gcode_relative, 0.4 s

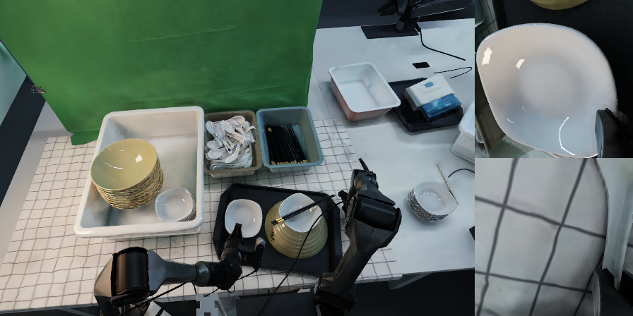R 251 -453 18, -15 -7 -99, -93 -33 16, 12. L 205 -50 54, 70 -17 -70, -66 24 -71, 5. Camera -129 -47 990, 57 -2 -82, -7 -100 -3

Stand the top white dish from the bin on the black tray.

T1 G91 G1 X0.0 Y0.0 Z0.0 A0.0 B0.0 C0.0 S0.0
T2 G91 G1 X0.2 Y-1.2 Z-2.5 A2.0 B5.4 C-0.2 S0.0
